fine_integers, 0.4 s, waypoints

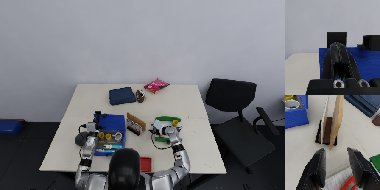R 359 -125 117, 47 72 -51, 87 -46 17, 38. L 386 226 227, 96 -8 28, -8 -100 1, 0. Camera -116 -47 1008, 66 -2 -75, -1 -100 1
35870,-12525,11735,-20273,-13677,-12838,3760,38606,22643,22719,18401,-606,24538,0

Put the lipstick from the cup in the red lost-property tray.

33276,-17588,14265,-17497,-22417,-13549,3868,38589,22645,22699,18403,-600,24540,0
